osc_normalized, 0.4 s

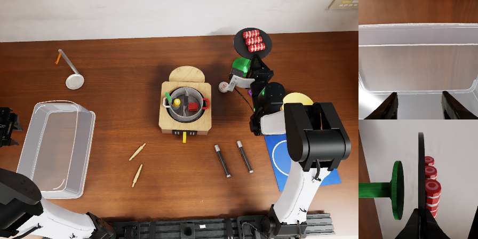R 536 -256 141, 100 -1 4, -4 0 100, 6. L 277 481 182, 0 0 -100, 100 -6 0, 40. Camera 67 26 796, 36 -1 -93, -4 -100 0

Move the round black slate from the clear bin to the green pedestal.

[-0.004, 0.002, -0.006, 0.000, -0.004, 0.000, 1.00, 0.000, 0.000, 0.000, 0.000, 0.000, 0.000, 0.17]
